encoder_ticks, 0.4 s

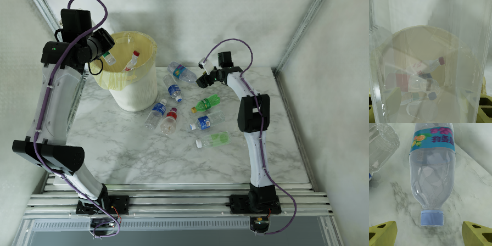R joints 12 148 131 -31 -30 -32, 620 -116 81, 49 59 -65, 79 -61 5, 60. L joints -7 100 122 -54 -14 -38, 471 277 404, 85 11 -52, 37 -83 42, 51. Camera -110 -9 851, 51 -1 -86, -1 -100 1
2182,3733,3538,1698,1710,1682,60,1966,3180,3438,1430,1886,1616,51

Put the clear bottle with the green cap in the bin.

2182,3721,3539,1701,1709,1676,60,1965,3278,3330,1769,1940,1858,11
